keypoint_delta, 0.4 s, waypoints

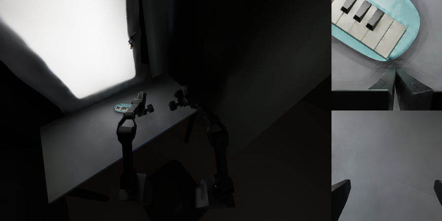R 65 732 648, -46 71 54, 82 12 56, 86. L -205 841 626, -15 93 34, 91 0 40, 0. Camera 863, -1 78 62, 100 1 0

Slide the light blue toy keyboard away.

R502500501497500498505500502 L477498528528499503525496522
